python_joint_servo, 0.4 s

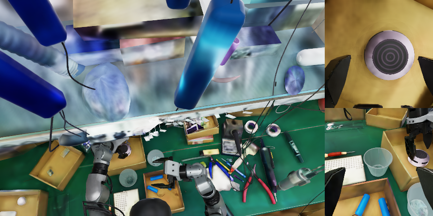R joints -42 -25 -1 -36 16 61 71, 248 1 150, 13 94 -31, 99 -14 -1, 81. L joints -89 39 -57 54 -15 38 -68, 404 149 37, 22 -35 -91, -86 -52 -1, 81. Camera 30 -29 1053, 49 -3 -87, -9 -100 -2
right.servo_j([-0.737, -0.443, -0.020, -0.621, 0.278, 1.068, 1.241])
right.gripper.move(0.081)
left.servo_j([-1.552, 0.682, -0.989, 0.949, -0.267, 0.670, -1.183])
left.gripper.move(0.081)

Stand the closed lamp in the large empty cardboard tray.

right.gripper.move(0.082)
left.servo_j([-1.721, 0.839, -0.986, 0.781, -0.285, 0.825, -1.369])
left.gripper.move(0.082)
